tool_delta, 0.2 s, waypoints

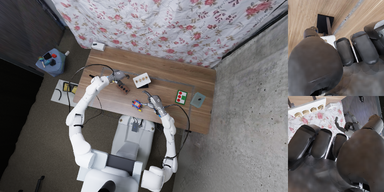R -9 1002 185, -85 45 27, -14 31 -94, 82, tips -37 -124 236, -36 -221 234, 0 -139 141, 17 -145 132, 34 -150 121. L -167 1056 348, 11 99 -8, 43 3 90, 54, tips -47 138 236, -47 204 235, -8 139 139, 10 147 132, 30 150 125. Camera 1305, 0 98 20, 100 0 0

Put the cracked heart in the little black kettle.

R500500500500500500503i500500500 L466517458497492492485t503506499i503491500
